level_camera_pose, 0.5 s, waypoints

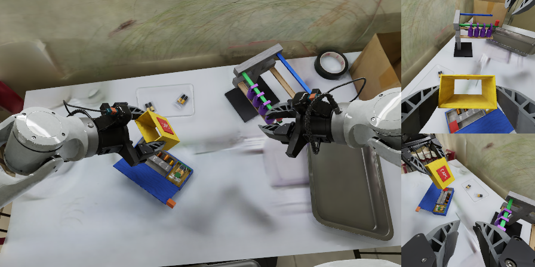R 158 615 255, -64 70 32, 46 1 89, 27. L -92 660 253, 66 67 35, 51 -4 -86, 71. Camera 864, 2 94 35, 100 -2 0
R539654314436570532546501589027 L477665313566567535551496414071

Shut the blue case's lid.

R515668298449586509546518587027 L447662320583548529533500406030
